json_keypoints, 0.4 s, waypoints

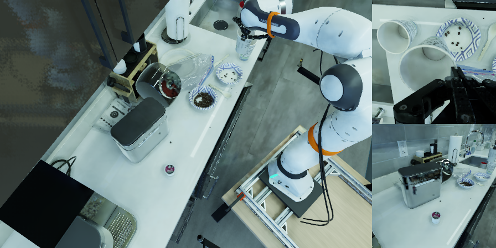R 539 -199 279, 16 -6 -98, -42 90 -12, 2. Camera 49 576 1105, 35 -30 -89, -65 -76 0
{"arm": {"points": [519.8, -191.7, 397.2, 544.0, -208.5, 280.3, 534.7, -188.6, 277.7]}}

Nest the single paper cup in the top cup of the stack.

{"arm": {"points": [555.2, -294.3, 389.2, 579.2, -310.3, 272.2, 570.8, -292.3, 269.8]}}
